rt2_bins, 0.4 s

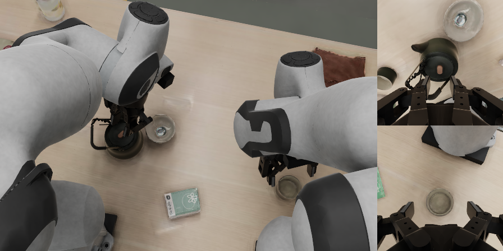R 205 -218 76, -42 -19 -89, -41 91 0, 85. L 251 179 122, -31 21 -93, -56 -83 0, 33. Camera -57 -27 1050, 33 6 -94, 17 -99 0

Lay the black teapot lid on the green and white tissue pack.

0 123 126 110 128 128 127 0 124 131 113 128 129 130 157
